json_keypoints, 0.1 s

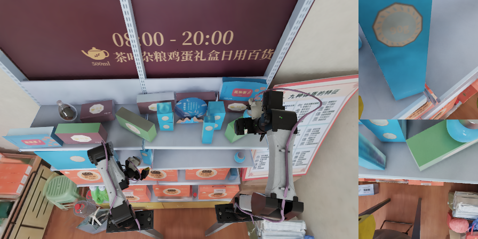R 273 -295 565, 45 0 -89, 1 -100 0, 94. L 329 241 112, 67 -56 -49, -62 -78 4, 94. Camera -124 15 1244, 56 -2 -83, -7 -100 -2
{"right": {"points": [218.9, -295.7, 672.2, 272.8, -238.0, 565.3, 274.1, -352.4, 565.4]}, "left": {"points": [248.5, 307.3, 170.9, 293.5, 196.1, 113.9, 364.2, 285.2, 109.7]}}

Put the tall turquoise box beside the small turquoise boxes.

{"right": {"points": [218.8, -295.6, 672.2, 272.7, -237.9, 565.3, 274.0, -352.3, 565.4]}, "left": {"points": [255.2, 304.0, 170.5, 305.3, 195.4, 112.5, 373.0, 287.3, 111.4]}}
